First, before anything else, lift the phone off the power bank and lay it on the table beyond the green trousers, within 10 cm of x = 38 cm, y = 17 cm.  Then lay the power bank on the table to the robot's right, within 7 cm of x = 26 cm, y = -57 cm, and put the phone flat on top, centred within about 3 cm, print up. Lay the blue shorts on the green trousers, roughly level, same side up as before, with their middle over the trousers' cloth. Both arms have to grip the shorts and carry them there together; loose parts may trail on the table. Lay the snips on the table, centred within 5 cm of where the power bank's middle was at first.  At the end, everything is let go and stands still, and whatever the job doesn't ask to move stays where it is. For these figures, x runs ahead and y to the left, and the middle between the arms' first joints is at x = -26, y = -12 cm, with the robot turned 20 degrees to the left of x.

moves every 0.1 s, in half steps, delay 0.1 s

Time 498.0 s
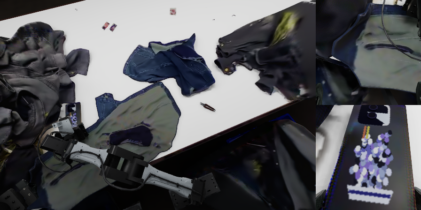C564 R397706322470560574592499539081 L395648247474592531576500565098

R516358541509510525490
R516334552513514531490
R507352542514512529490
R515366549513510527490
R524376559512508524490
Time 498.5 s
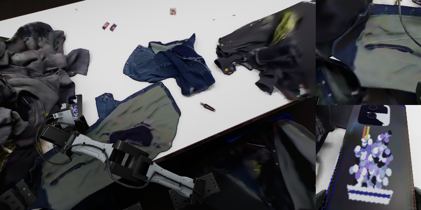C564 R400695329470558575594503535081 L395648247474592531576500565098

R530378566513506522490
R537390579512502520490
R537402586512498520490
R533414584510494517490
R517418561510492517490
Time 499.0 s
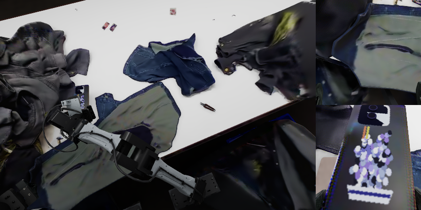C564 R409691342472559576595503532081 L395648247474592531576500565098

R514420557511490515490
R516418562513490516490
R519418570513488516490
R511414558515490517490
R518414568515490517490
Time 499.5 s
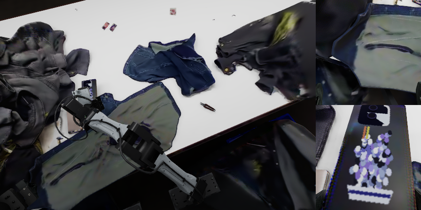C564 R416694353471562573593501536081 L395648247474592531576500565098

R520418573516490515490
R523424578514488514490
R510424560514490514490
R512426567514490514490
R510428573514488512490
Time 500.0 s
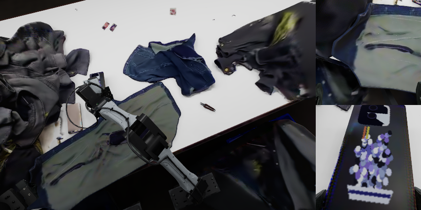C564 R425695366470564570592501539081 L395648247474592531576500565098

R512438582514486512490
R507454563512488509490
R517476565509488504490
R521486566508488501490
R523484576507486503490
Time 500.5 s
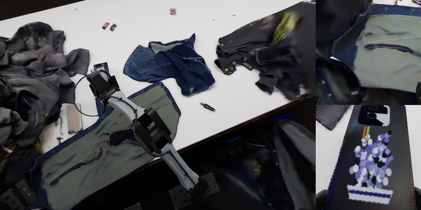C564 R431692379466563570590501543081 L395648247474592531576500565098

R510472556509488506490
R509484553509490506490
R504498549510490506490
R494498543510490506490
R488508530510490506490
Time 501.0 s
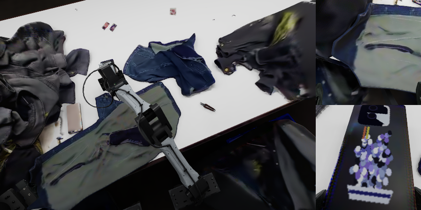C564 R438698389465565567589499546081 L395648247474592531576500565098

R485502522512492509490
R483490521515494510490
R478474522516496513490
R481482520514498512490
R484488519513498512490
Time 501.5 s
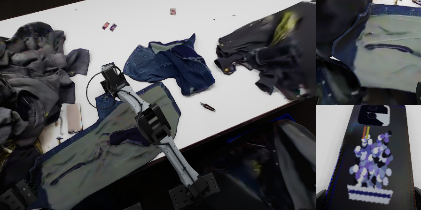C564 R437705390464566566587499549081 L395648247474592531576500565098

R484490517513498510490
R485494516512498509490
R488498513510498508490
R489502511510498508490
R490504509508498507490
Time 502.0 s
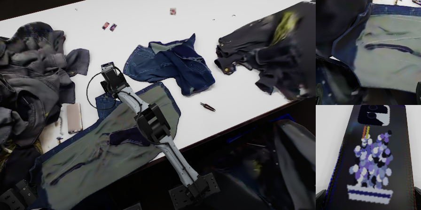C564 R436707392463564567587499549081 L395648247474592531576500565098

R493504508507498505490
R493502508507498505490
R493500506505498504490
R494498504505498504490
R494498504505498504490
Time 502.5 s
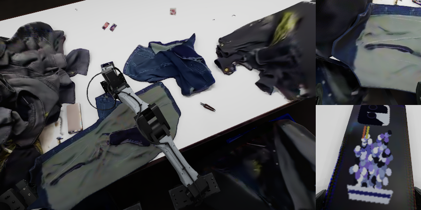C564 R436707392462563568587499549081 L395648247474592531576500565098

R496498505
R494498504
R497498503
hold
hold
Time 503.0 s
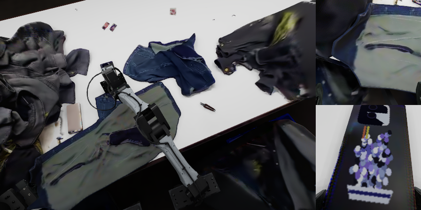C564 R435707393461561569587500550081 L395648247474592531576500565098

hold
hold
hold
R502500501498500499518
R502498501498500499518
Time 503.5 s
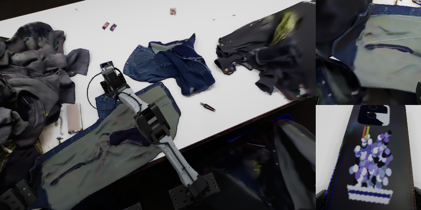C564 R435707393460560569586500550081 L395648247474592531576500565098

R502500501498500499516
hold
hold
hold
hold
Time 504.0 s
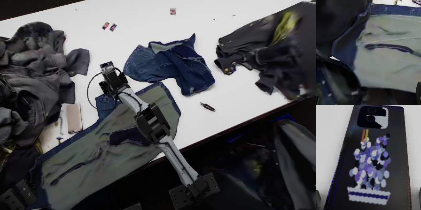C564 R435707393460560569586500550097 L395648247474592531576500565098

hold
R501506496
R501508496
R501506498
R501504498
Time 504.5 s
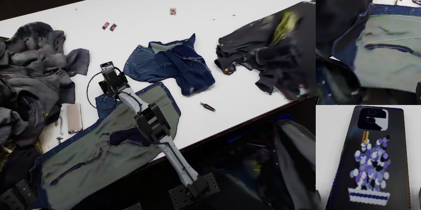C564 R435707393460560569586500550097 L395648247474592531576500565098

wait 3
R497464501505502504500
R496426505510502508500
R495390507515500510500
R494354509520500514500
R494356509520500514500
R483342489521502517500
R473346470519502516500
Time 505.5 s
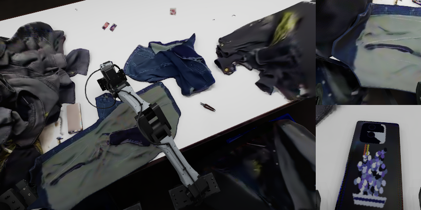C564 R435698393458557571586500550097 L395648247474592531576500565098

R467382444513504510500
R452408425510504508500
R449434413507504505500
R462446438507504505500
R473448444506508507500
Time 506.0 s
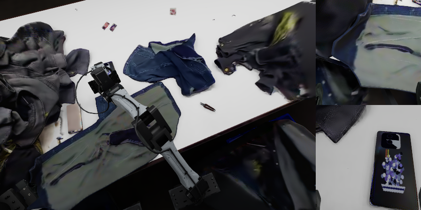C564 R428690381457556571586500552097 L395648247474592531576500565098

R477444445508510507500
R477442435506512507500
R476430452510510508500
R465430441510508508500
R468436435506508507500
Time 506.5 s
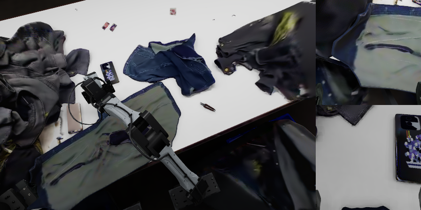C564 R422692370459559570586500551097 L395648247474592531576500565098

R471446426504510506500
R482448443504510506500
R481452439503510503500
R482454437501510503500
R480456427502512501500
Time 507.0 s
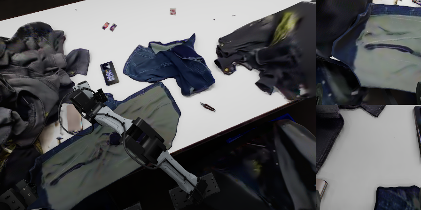C564 R415692357460560570587500550097 L395648247474592531576500565098

R484452442503510503500
R480450436503510503500
R480450436503510503500
R477450428501512503500
R481446445503510503500
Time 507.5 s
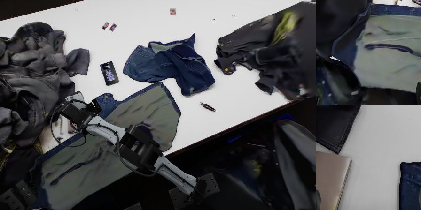C564 R409695344464563568588498548097 L395648247474592531576500565098

R476446441502510505500
R479460440501510503500
R478472435500512500500
R483478446501510498500
R487494447501510496500
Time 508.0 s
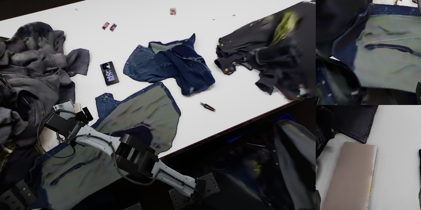C564 R402689331463563568588501547097 L395648247474592531576500565098

R496510457499510493500
R501516464499510491500
R500510468500508494500
R500502472502508494500
R499496476503508497500
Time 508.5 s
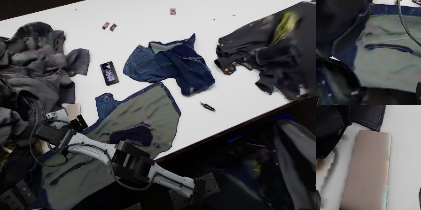C564 R399690323465565567589500546097 L395648247474592531576500565098

R499494480503506497500
R501498481503506497500
R501500481502506494500
R499500480504506495500
R501498486504506495500
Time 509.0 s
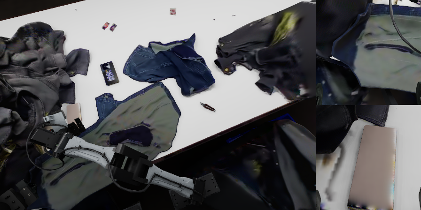C564 R397690320466566567589501545097 L395648247474592531576500565098

R506498490504506495500
R509496495503506497500
R510494497505506498500
R507494499505504498500
R507496499505504498500
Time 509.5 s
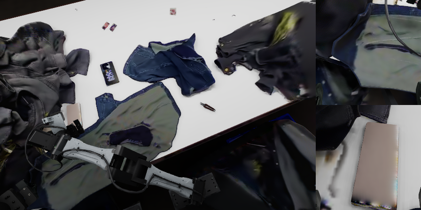C564 R396691318467566567590500544097 L395648247474592531576500565098

R508496497
R506498496
R504498495
R501492498
R502490501
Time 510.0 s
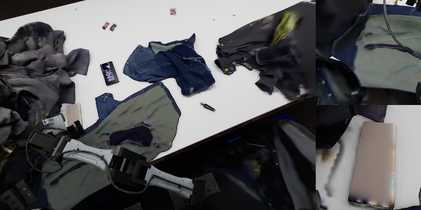C564 R397691318469566569590498543097 L395648247474592531576500565098

R501492503
R500490500
R497486501
R497486501
R496512516501496503500
R493534527499494502500
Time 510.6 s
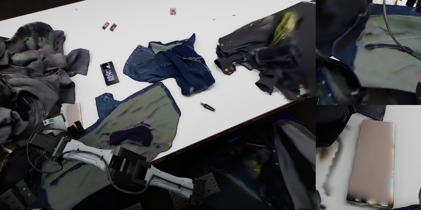C564 R398692318470566569590497543097 L395648247474592531576500565098

R494544532499492502500
R490548530499492504500
R490558526499492502500
R487560516497492501500
R487560510498490499500
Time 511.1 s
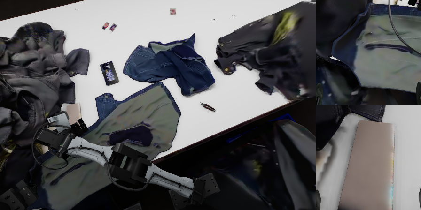C564 R398696322467564569590498544097 L395648247474592531576500565098

R489568506497492497500
R495574502496494494500
R497574503496494494500
R499570504495494496500
R498568506495496496500
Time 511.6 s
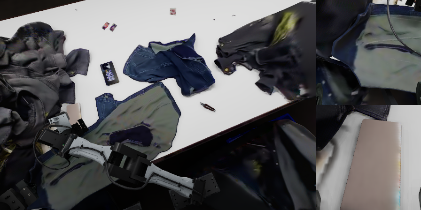C564 R396699323465563569589499546097 L395648247474592531576500565098

R498568506495496496500
R498562506496496494500
R499556504496496494500
R499550504496496494500
R499546504495496496500
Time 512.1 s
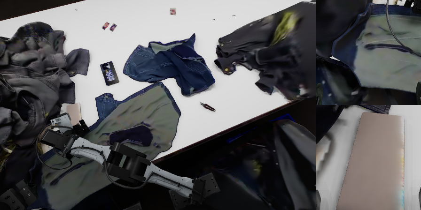C564 R396703323465563569589499546097 L395648247474592531576500565098

R499544504495496496500
R499544504495496496500
R499540502495496496500
R497524501
R498508499
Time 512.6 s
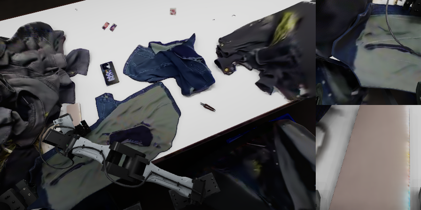C564 R396707323465565568589499547097 L395648247474592531576500565098

R501508498
R501508496
R503508497
R503508497
R503508497
R503508497
R503508497
R503508497
R503508497
R503508497501500498460
R503508497501500498460
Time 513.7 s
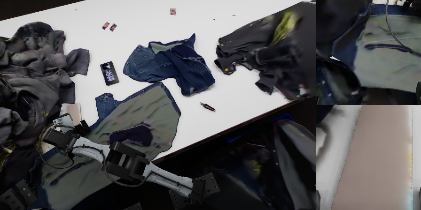C564 R396707324464565567588500547088 L395648247474592531576500565098

R504508500500500496460
R506506500500502496460
R506506500500502496460
R506506500500502496460
R506506500
